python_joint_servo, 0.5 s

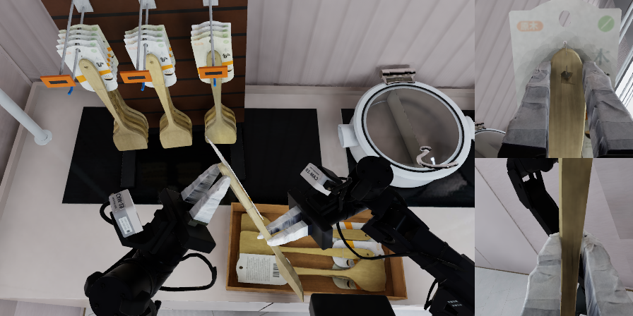R joints 51 116 -126 6 66 24, 206 110 449, -45 89 8, 77 44 -46, 17. L joints -23 66 -77 -26 -17 -40, 246 193 600, 65 -57 51, -76 -46 45, 23. Camera 72 161 1042, 42 2 -91, 3 -100 0
right.servo_j([0.891, 2.033, -2.195, 0.098, 1.152, 0.414])
right.gripper.move(0.017)
left.servo_j([-0.399, 1.147, -1.352, -0.458, -0.300, -0.701])
left.gripper.move(0.023)

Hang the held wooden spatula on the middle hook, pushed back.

right.servo_j([0.889, 2.041, -2.213, 0.109, 1.159, 0.414])
right.gripper.move(0.050)
left.servo_j([-0.401, 1.148, -1.349, -0.453, -0.299, -0.693])
left.gripper.move(0.000)
